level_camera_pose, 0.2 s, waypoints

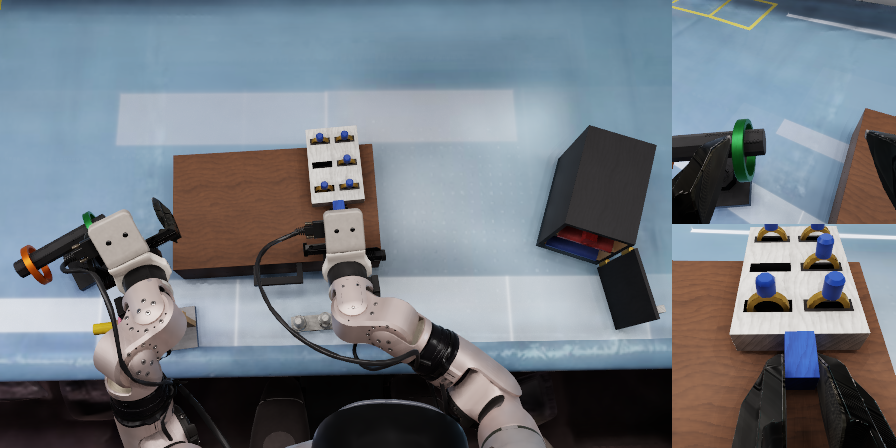R 5 857 251, -8 48 88, 100 0 10, 16. L -269 784 220, -42 47 78, 88 0 48, 83. Camera 940, 0 96 27, 100 0 0
R501714313492548588600500510016 L433696305458547578588500548083

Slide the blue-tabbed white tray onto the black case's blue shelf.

R504708311493547588600500508000 L433696305458547578588500548084
